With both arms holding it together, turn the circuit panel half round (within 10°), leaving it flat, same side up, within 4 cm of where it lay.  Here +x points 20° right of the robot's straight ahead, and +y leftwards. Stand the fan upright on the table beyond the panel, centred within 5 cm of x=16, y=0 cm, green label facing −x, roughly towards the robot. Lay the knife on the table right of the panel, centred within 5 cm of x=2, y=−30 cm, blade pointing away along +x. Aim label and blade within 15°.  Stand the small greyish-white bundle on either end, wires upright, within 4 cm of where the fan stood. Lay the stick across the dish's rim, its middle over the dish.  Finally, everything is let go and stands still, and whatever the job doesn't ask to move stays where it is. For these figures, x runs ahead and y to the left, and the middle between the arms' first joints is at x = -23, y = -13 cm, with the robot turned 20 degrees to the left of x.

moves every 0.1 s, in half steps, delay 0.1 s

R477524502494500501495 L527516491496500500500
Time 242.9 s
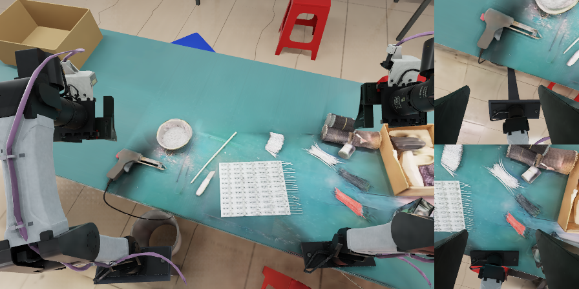C560 R600627343498587548600501504087 L423630334498590544600500503087

R453548505488500499495 L551534482491500500500
R421580507479502499487 L589556468487498500489
R403594507477506498490 L610560457488494499489
R397604508472512498486 L619564451488490499487
R396612511472514498490 L617566452487484500493
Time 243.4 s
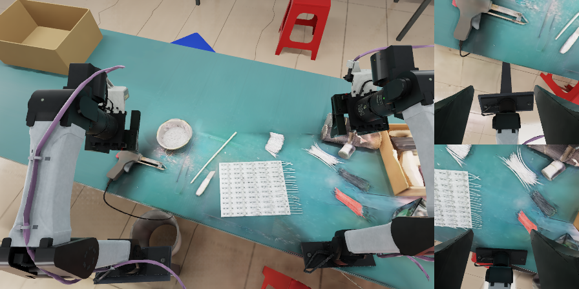C560 R585641343496593536599501510072 L440640329501594534600500496075

R397616512470516497485 L616570455485482501489
R393614510471516496490 L618572458487480500492
R392612511472516498486 L618576460486478498489
R391614509472514498490 L620582459482478500493
R391614509472514498486 L622586458480480501489
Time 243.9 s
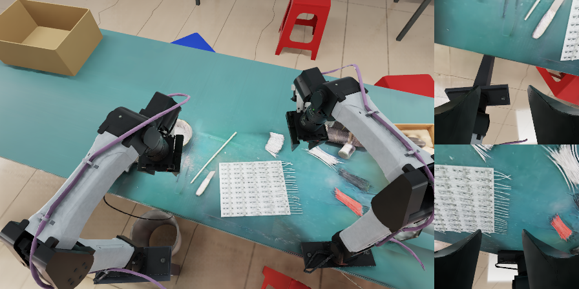C560 R562666345499599515600500509049 L466655319500598522600501494058

R386614509470512499490 L624584457480480501493
R408598512481512502492 L624584457480482501489
R426582518492512506500 L625584455479482499493
R456556515499510507500 L628584451477484498489
R475546508500508504500 L631580449476486496493
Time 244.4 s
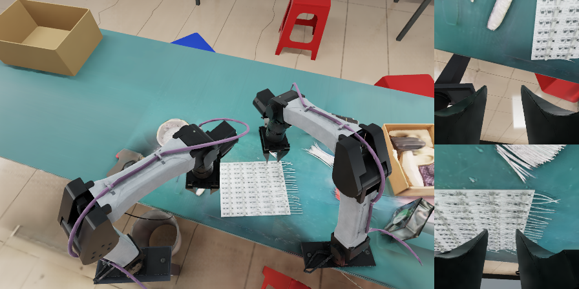C560 R546689346503600498600497506035 L492673311496600509600504497041

R486528498 L607576464483486493494
R489518492 L579572475489488492500
R488510495 L541556484493488495500
R488508497 L514554484493492499500
R489508496 L502538486492494502500
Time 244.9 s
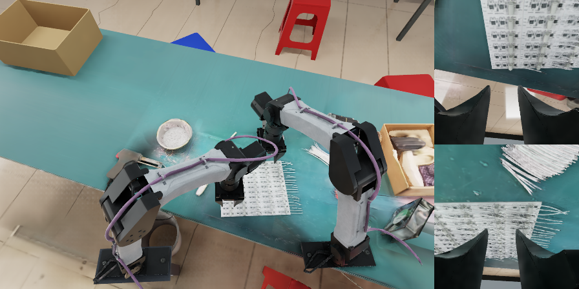C560 R545693347502600498600498503035 L508688306499600502600501501035

R489508496 L500522487494496501500
R491506495 L503512488496496500500
R494504496 L502510490
R497502499 L502508490
L502508490
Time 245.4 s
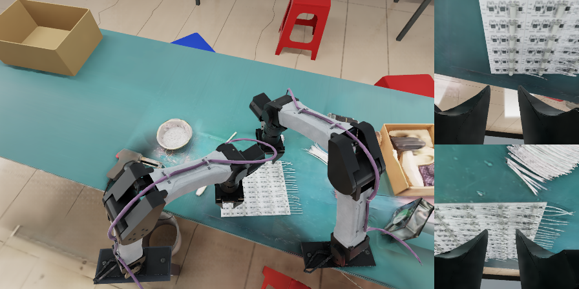C560 R544694347502600498600498503035 L508691306498600501600502502035

L502506490
L503506492
L502504495
hold
hold
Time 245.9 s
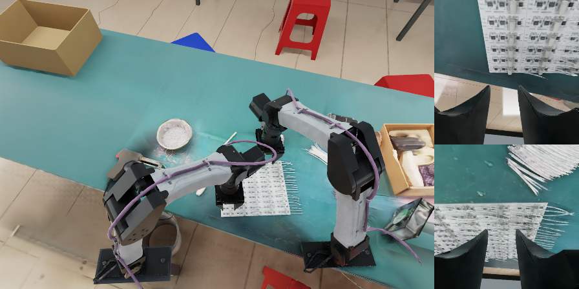C560 R544694347502600497600499503035 L509692304498600499600502503035

hold
R500506500500498500494 L504506498
R497512499500498500494 L507510496
R498524496 L510516493500502500494
R501532493 L512520492500504500494
R501530493 L508526494
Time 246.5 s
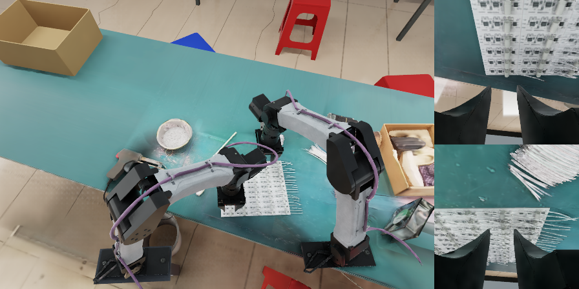C560 R543696347501600498600499503030 L510694304498600499600502502031

R501522493 L505532496
R500516496 L498526496
R500514496 L496520497
R500510496 L498514501
R502510495 L500512500
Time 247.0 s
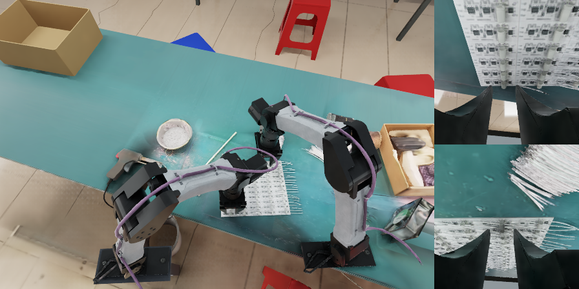C560 R543700347501600498600499503030 L511699303498600499600502501029

R502510495 L500508500
R502508495 L498504501
R502508495
R502510495
R502508495
R502510495
R502510495
R502510495
R502508495 L500504500
R502510495 L500508500
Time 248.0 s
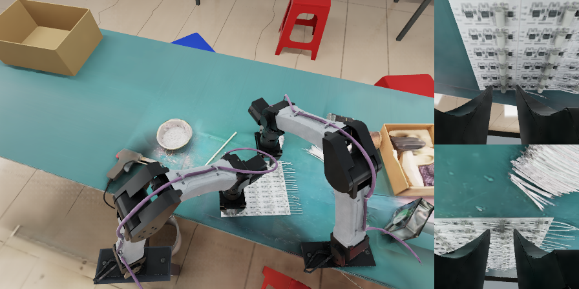C560 R543700347501600498600499503029 L511701303498600499600502501029

R502510495 L499506498
R502510495 L497506499
R502508495 L497506499
R502510495 L497506499
R502508495 L497506499
R502508495 L497506499
R502510495 L497506499
R502510495 L497506499
R502506495 L497504499
R502502495 L497502499
R502502495499498498489 L497502499499500503489
R502502495500498500489 L500502500499500503489
R502502495500498500485 L500502500500500500485
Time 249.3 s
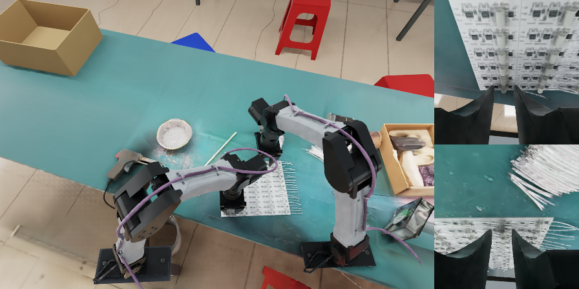C560 R543700347501600498600499503022 L511701303498600499600502501022

R502502495500498500491 L501502502500500500491
R500504496500498500492 L501502502500500500492
R499504494 L501504502
R499504494498498501491 L501504502500500500492
R501504493497498499494 L498504501501500502493
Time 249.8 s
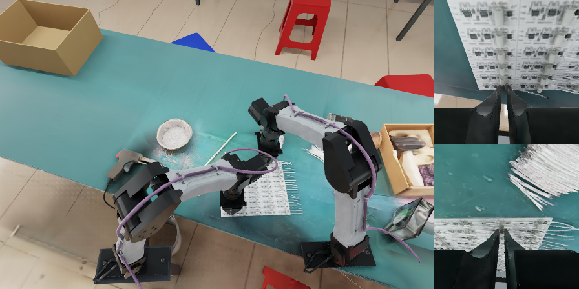C560 R544700347501600498600499503006 L511701303499600499600501501006

R499504494498498501495 L498504501501500502494
R499504494498498501495 L498504501501500502494
R499504494
R499504494
R501504493
R501504493
R499504494
R499504494
R499490494 L500488500
R501474493 L500474500
R499466494 L501466502
R497456499 L504458503
R504454503504506500495 L503460514503508496494
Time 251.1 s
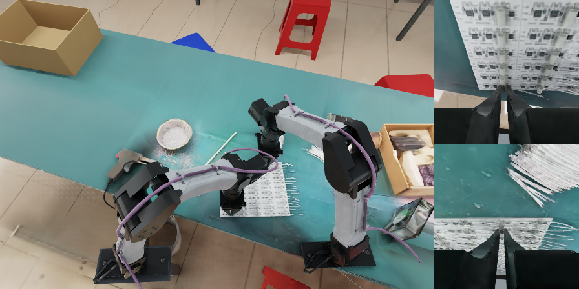C560 R544700346502600496600498502006 L510700302497600497600503501006

R507454505507512501495 L497462526507514496494
R517456503508526503495 L489466541506530495494
R526458498510538502495 L483470553508542494494
R532458493510546502495 L484472563507552492494
R533462491510548502495 L484476568508554494494
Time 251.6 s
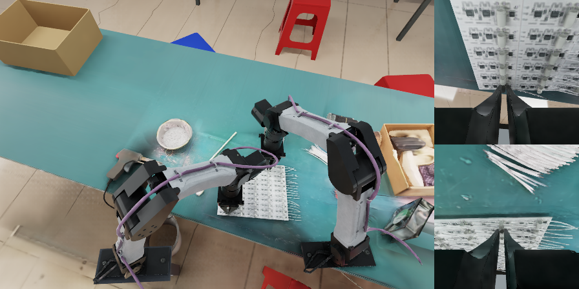C560 R546698343503600494599497490006 L508697303496600495599503489006

R531464490510550502495 L487478573508554494494
R530466488510552502495 L487478573506556495494
R528466484510552502495 L491478573506556495494
R525468483510552502495 L495476576508556494494
R524468481508552503495 L499476576508556494494
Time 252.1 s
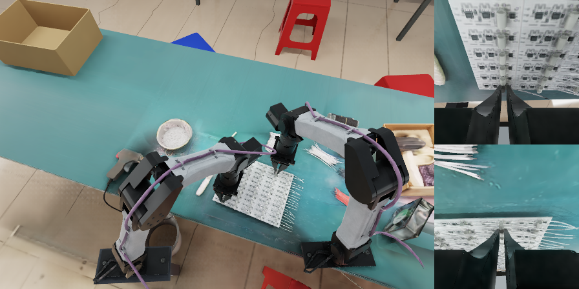C560 R553697338502600494591495459006 L504698313496600494591501458006

R522470481508552503495 L502476577508556494494
R514472484508544503495 L505476569510548493494
R510474488508536503495 L507476559510540493494
R504484498508522503495 L506484544508526494494
R500492504508514503495 L508492534508518494494
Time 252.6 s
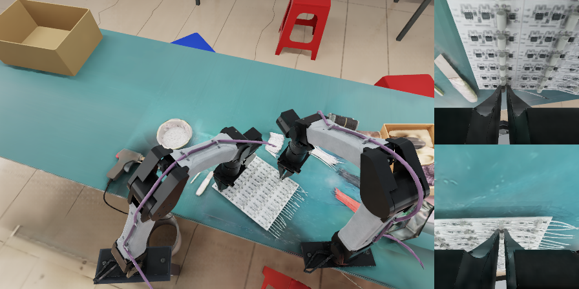C560 R557697333502600494576494435006 L503698322495600495576500435006

R500498509508506503495 L508498525508510494494
R500494509508504503495 L508496521508508494494
R501496506505502502495 L508496516505506493494
R501498506 L509498514504504494494
R500498504 L508498512504504494494
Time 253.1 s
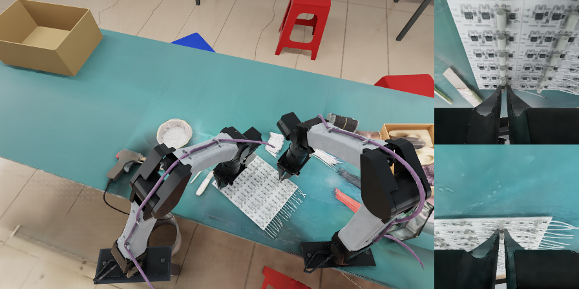C560 R557699333502600496573496432006 L503700325495600497573501431006

R500500504 L508500512504504494494
R500502504 L507502510504504494494
L507502510504504494494
R500498504 L507502510504504494494
R500498504 L507502510504504494494
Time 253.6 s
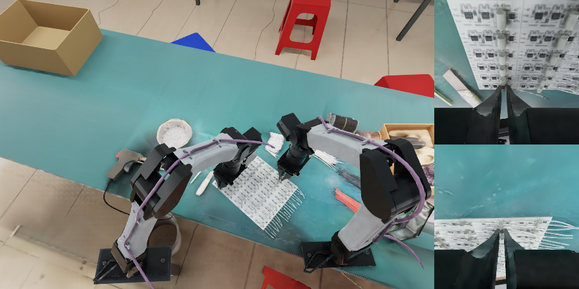C560 R557700333502600497573496432006 L503701325495600497573502431006

L505502511504504494494
L505502511504504494494
R500498504 L506502508504504494494
L506502508502504495494
R500498504 L505502511502504495494
R500498504502500504514 L505500511504504494514
R500496504 L507498510504504494500
R500494504501500502506 L507496510504504494506
R505490502 L500494513
R505484502502500499517 L502488513505502497517
R506478504502500499520 L501482511504502498519
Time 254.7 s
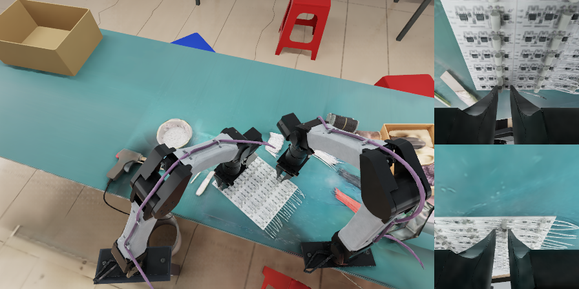C560 R556700333500600497573498432019 L504701324497600496572500431018

R504468505502500499511 L500472513505502497511
R504456509 L498462514505502497500
R499438521509500500500 L501446515505502497500
R496422533512500503500 L506430517507502496500
R494426547515470504500 L534426497514502489500
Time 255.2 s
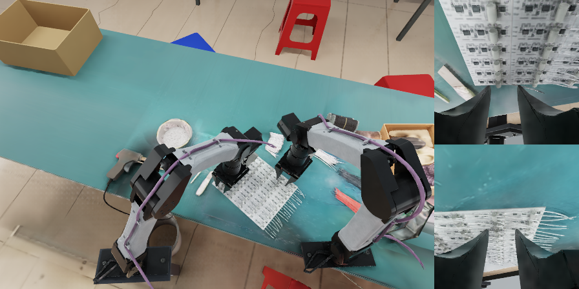C560 R557697331502600491573493432034 L504699323496600494572499431033

R494438556514440506500 L557426475519502484500
R497454562512414505500 L581424443522502481500
R499474558507400501500 L598418423526500476500
R502484555504392500500 L605420418529496473500
R500482555504388500500 L600426418527490473500
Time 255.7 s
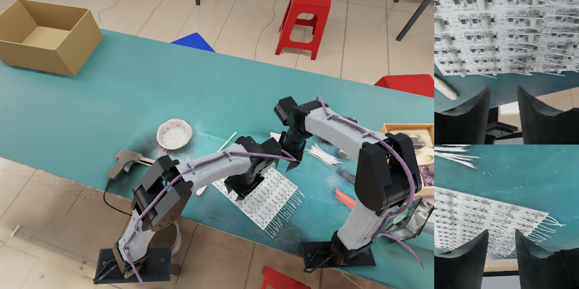C560 R555690340500600496594498465034 L517693313501600501569500427033

R498478555505386502500 L571458441521488479500
R496478555505386502500 L549484467517488480500
R494478552505384502500 L522498494514488487500
R490480552505384502500 L500502504510490493500
R485480547505384502500 L499486512508492494500
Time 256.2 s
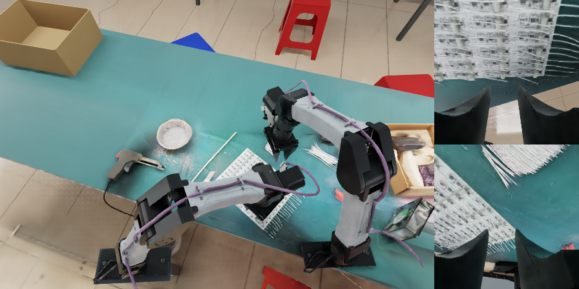C560 R554689348501600495595501532034 L529695301510599510570500428033

R482480545507386501500 L500476509506496495500
R477478540507386501500 L503470510506496495500
R474478537506386499500 L503470510506498495500
R470480535504386500500 L503470510506498495500
R467480532504386500500 L503470510506498495500
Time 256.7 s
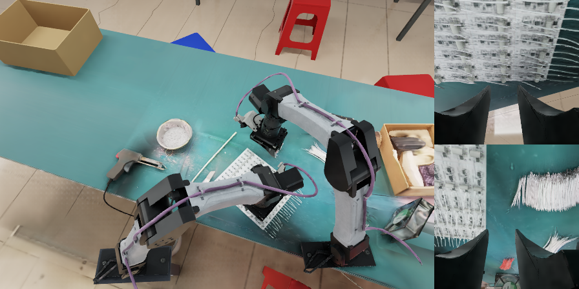C560 R549688353501600496552503586034 L529696301510599511571501430033

R460480528504388500500 L502472508505498493500
R456478524504388500500 L504472507505498493500
R451480524505388502500 L503476505504500494500
R451480522505386502500 L502488504
R452482521504386500500
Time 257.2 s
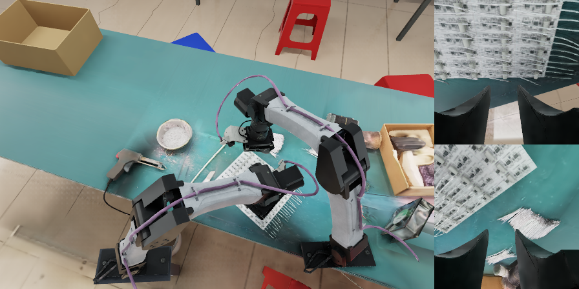C560 R541687355501600497485504599034 L529692302512598514572501430033

R453482518504388500500
R460502519504408500500
R467518518504426500500
R480532514504454498500
R497544504500472496500
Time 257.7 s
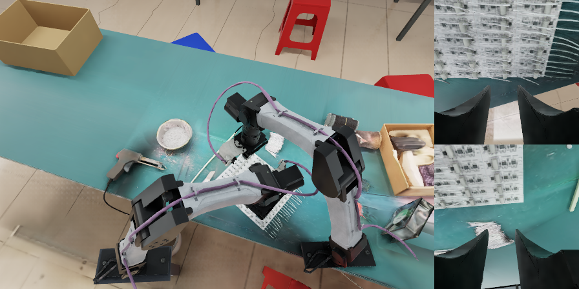C560 R532689358500600499433501575034 L529692302512598514572501430033

R504532500499486494500
R506514499499492494500
R504500503501494497500
R504498503
R504496503
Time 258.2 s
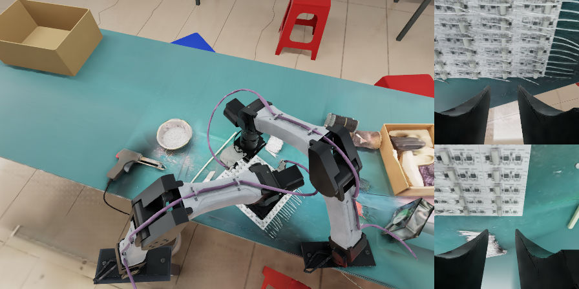C560 R532694358500600498428502569034 L529692302512598514572501430033

R504496500
R504496500
R503496501
R503496501
R501496502
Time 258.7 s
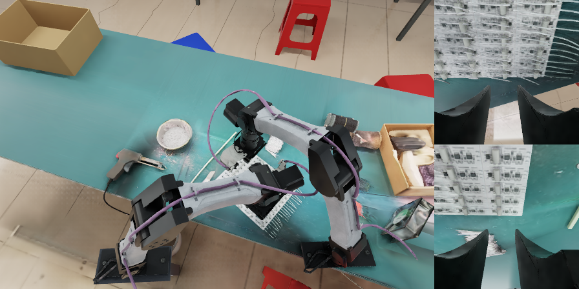C560 R532694358501600498427502568034 L529692302512598514571501430033

R500496500
R500496500
R500496500
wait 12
R498502496500502500500 L498508496
R498508492 L497514495500498500500
R499520489500504500494 L495526494500498500494
R499530485500506500494 L489538492499496503494
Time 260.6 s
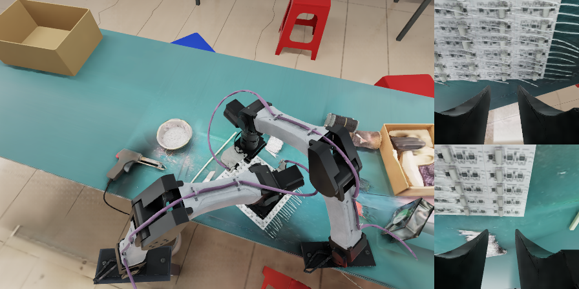C560 R533695357502600498427503568033 L530693302514598514571500430032

R498528492 L489538492
R497526495 L489536492
R497520499 L490534494
R497520499 L490534494498496505500
R499516498 L492528493498496505500
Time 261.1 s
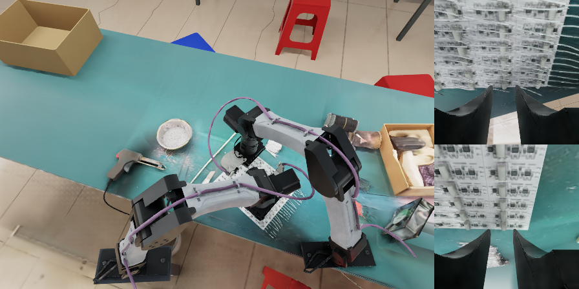C560 R533700356502600498427502569029 L530697302515598515571500430028

R498514496 L490524494496496506500
R498512496 L489524492496496506500
R499510498 L489524492496498506500
R499510498 L489524492496496506500
R497510499 L489524492496496506500
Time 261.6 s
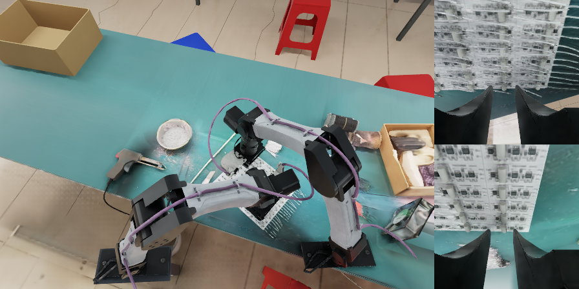C560 R533700356501600498428502569029 L530698302515598515571500430028

R499510498 L492520493498498505500
R499508498 L496514495
R501508497 L498510496
R501508497 L498510496
R502508499 L498510496
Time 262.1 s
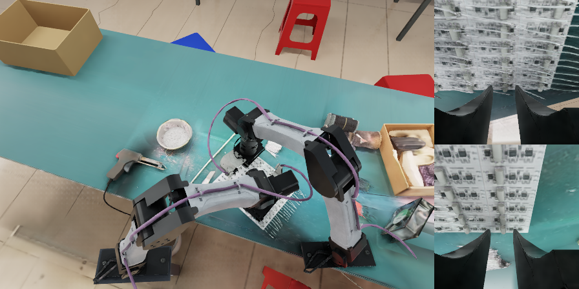C560 R532701356501600499428502570029 L529699302513598514572500431028

R502506499 L498510496
R502506499 L496510497
R502506499 L498510496
R500506500 L498510496
R502506499 L498510496
R502506499 L498510496
R500506500 L496510497
R502506499 L498510496
R500506500 L498510496
R500506500 L498510496
R500504500 L498506496
R500502500 L498502496
R500502500499498498490 L498502496499498503490
R500502500499498498490 L498502496499498503490
R502502499499500498486 L497502499499500503486
R501502497497500499491 L497502499501500502491
R501502497497500499492 L497504499502500504492
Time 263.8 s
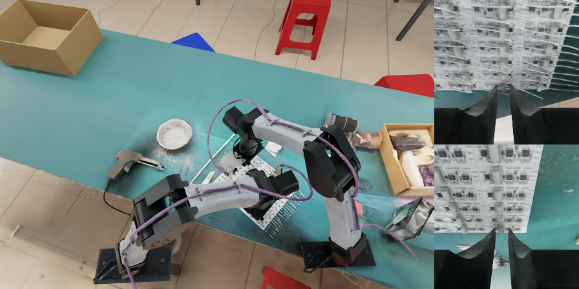C560 R532701356501600500428501570014 L529699301514598514573499431013

R501502497 L496504500
R503504496498500501491 L496504502502500504492
R499504498498500501494 L498504501501500502494
R501504497498500501495 L498504501501500502494
R499504498498500501495 L498504501501500502495
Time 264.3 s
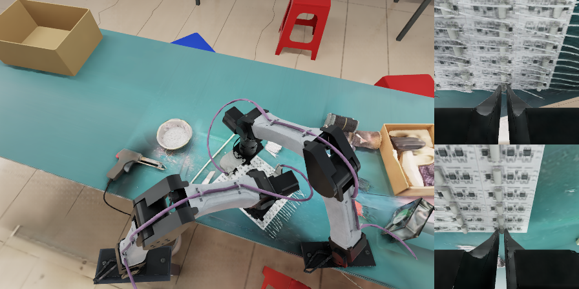C560 R532701356502600500428501569006 L529699301513598514573500431006

R499504498 L498504501
R501504497
hold
R499504498
R501504497
R501504497 L498504501
R501488497 L498488501
R499474498 L498474501
R499464498 L501464502
R497456504 L504456505
R504454509506508504495 L502458513504506494494
R513456514506514504495 L497460517503514492494
